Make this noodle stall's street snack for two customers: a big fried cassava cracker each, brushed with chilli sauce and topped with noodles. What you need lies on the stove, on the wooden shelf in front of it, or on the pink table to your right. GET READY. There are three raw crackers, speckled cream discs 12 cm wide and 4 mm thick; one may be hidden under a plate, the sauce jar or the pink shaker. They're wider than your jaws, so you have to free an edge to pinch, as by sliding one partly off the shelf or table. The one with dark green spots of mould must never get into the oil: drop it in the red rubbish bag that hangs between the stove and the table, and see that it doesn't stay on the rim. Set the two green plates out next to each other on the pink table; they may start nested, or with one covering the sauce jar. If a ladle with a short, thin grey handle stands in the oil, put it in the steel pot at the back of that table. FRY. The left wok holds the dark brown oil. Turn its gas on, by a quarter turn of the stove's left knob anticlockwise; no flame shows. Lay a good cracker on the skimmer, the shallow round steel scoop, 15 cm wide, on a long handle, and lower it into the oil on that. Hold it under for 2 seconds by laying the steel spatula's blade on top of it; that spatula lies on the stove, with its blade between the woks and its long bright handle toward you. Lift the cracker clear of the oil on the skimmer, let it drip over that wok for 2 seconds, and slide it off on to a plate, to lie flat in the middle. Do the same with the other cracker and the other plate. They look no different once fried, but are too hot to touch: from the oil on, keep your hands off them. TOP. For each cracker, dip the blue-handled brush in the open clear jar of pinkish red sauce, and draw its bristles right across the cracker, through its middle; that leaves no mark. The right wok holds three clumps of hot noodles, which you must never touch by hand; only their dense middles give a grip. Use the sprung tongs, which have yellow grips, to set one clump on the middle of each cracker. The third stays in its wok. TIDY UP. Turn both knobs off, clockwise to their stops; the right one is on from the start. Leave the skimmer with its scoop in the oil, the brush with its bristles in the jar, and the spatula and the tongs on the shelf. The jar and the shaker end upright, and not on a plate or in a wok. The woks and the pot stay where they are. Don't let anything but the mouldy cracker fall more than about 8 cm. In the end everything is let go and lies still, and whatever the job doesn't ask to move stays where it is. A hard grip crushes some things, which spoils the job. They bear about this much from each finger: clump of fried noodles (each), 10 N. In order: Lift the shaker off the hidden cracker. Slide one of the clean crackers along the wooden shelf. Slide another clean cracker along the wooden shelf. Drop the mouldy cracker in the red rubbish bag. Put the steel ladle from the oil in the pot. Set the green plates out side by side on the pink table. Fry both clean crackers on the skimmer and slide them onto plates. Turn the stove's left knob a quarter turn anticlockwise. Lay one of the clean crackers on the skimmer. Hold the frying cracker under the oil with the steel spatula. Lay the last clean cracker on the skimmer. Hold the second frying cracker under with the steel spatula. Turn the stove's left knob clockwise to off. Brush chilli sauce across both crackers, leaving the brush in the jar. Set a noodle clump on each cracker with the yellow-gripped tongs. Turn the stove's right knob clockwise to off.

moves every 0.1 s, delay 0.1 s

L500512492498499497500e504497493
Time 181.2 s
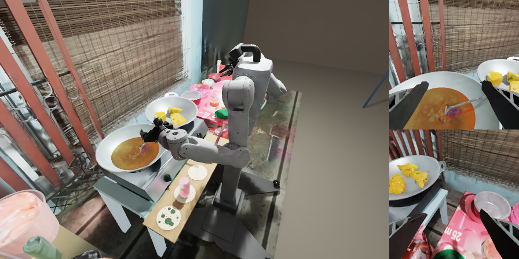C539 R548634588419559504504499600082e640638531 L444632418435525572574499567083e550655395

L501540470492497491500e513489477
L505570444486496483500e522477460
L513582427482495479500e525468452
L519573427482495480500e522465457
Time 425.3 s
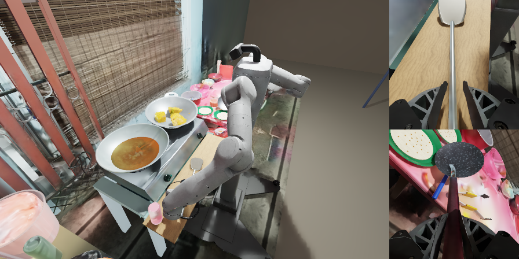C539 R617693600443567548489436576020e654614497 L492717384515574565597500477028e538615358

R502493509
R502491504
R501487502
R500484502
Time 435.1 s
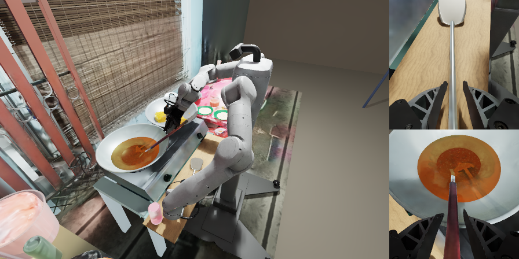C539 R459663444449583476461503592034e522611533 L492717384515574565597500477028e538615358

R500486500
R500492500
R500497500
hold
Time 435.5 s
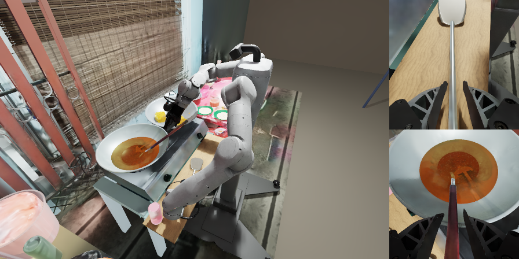C539 R459659444449582476461503592034e522610533 L492717384515574565597500477028e538615358

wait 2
L497498502499499505500
L493496504498498510500
L496495505496498513500
L497494505495497515500
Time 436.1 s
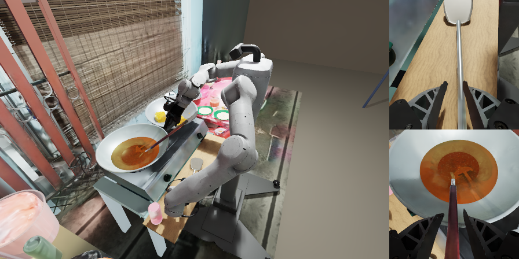C539 R459658444449582476461503592034e522610533 L489716385506577563597510479028e543613357

L498492506496497516500
L497492507496496516500
L495491508496496516500
L494490508496496517500
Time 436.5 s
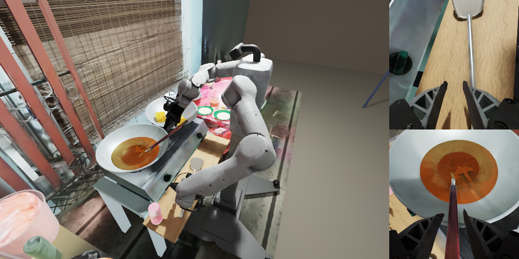C539 R459658444449582476461503592034e522610533 L486713387484580557593531482028e558611356

L493491508496496517500
L494491508496496517500
L493490508496496517500
L493490508497496517500
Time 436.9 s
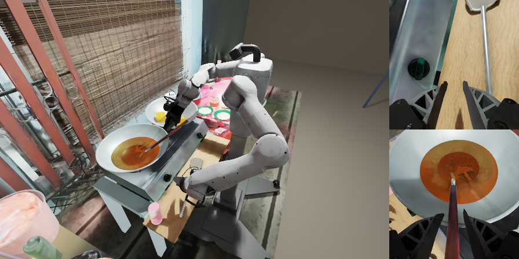C539 R459658444449582476461503592034e522610533 L482709390461578550583552483028e572613361

L492490508496497517500
L492491508496496517500
L492491510497496517500
L493491510497496516500
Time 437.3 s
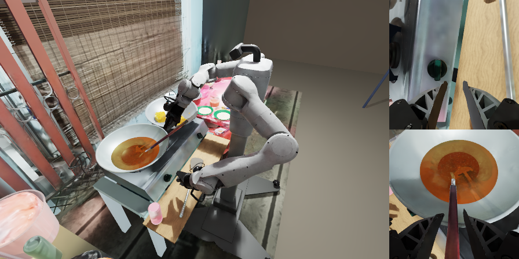C539 R459658444449582476461503592034e522610533 L479705393441568542569571482028e583617368

L493492509497497514500
L494493508497498513500
L497496505499498507500
L500499503
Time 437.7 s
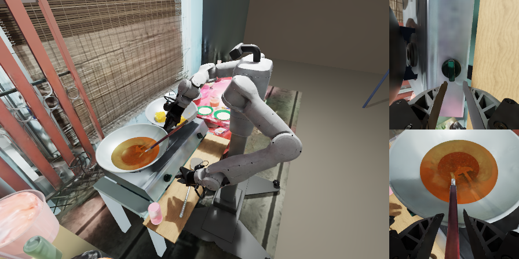C539 R459658444449582476461503592034e522610533 L476703395427558537555581480028e589620374

hold
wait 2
L495503503
L491507505
L488509505
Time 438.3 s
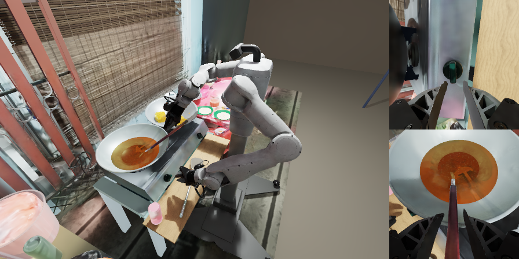C539 R459658444449582476461503592034e522610533 L475703396426557536554582481028e589622375

L488509505
L488508505
L492506503
L492506503
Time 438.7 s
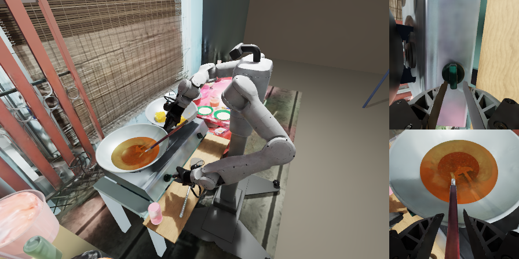C539 R459658444449582476461503592034e522610533 L470706399426557537554582481028e586626374

L491509504
L489509505
L490508504
L491506503
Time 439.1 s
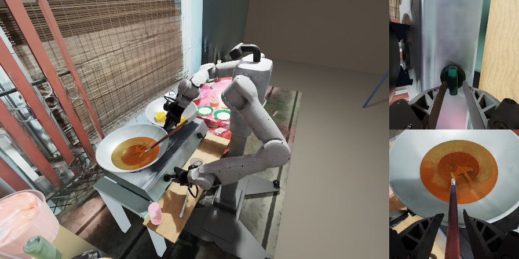C539 R459658444449582476461503592034e522610533 L467709400426557537554582481028e582629375

L493506503
L496504501499501500495
L499502500500501500495
L500501499500500500492
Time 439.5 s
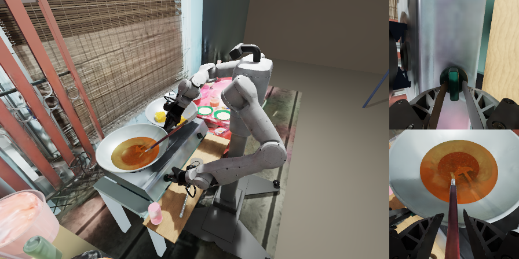C539 R459658444449582476461503592034e522610533 L464711401427557537554582481026e580631375

L500500499500500500492
L500500499500500500492
L501500500500500500492
L501500500500500500493
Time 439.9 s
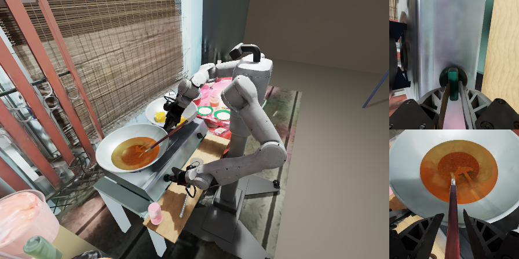C539 R459658444449582476461503592034e522610533 L465711401427557537554582481015e580631375

L500499500500500500495
hold
hold
L500499500486511507506
L500499500472522515500
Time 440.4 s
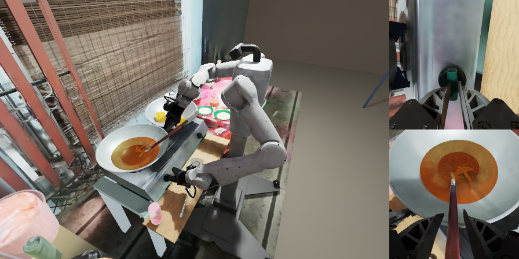C539 R459658444449582476461503592034e522610533 L465711401427557537552582476013e580630374

L500500500465528519500
L500500500461531520500
L500500500460532520500
L500500500460532520500
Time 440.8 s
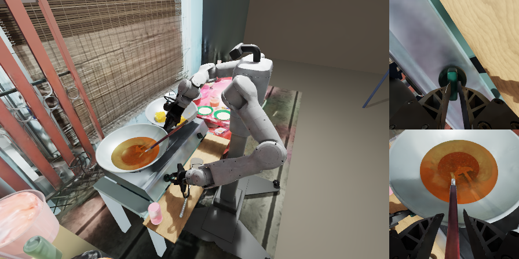C539 R459658444449582476461503592034e522610533 L465711401426557537510563423013e575624367

L500500500464528518500
L500500499469524516500
L500501499478517511500
L500501499485512508500
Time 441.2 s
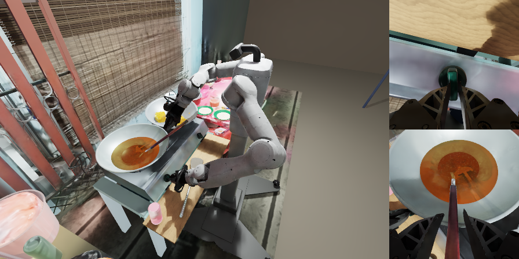C539 R459658444449582476461503592034e522610533 L465711401427557537466516407013e567617361

L500501499489508505500
L500501499492506504500
L500501499496503502500
hold
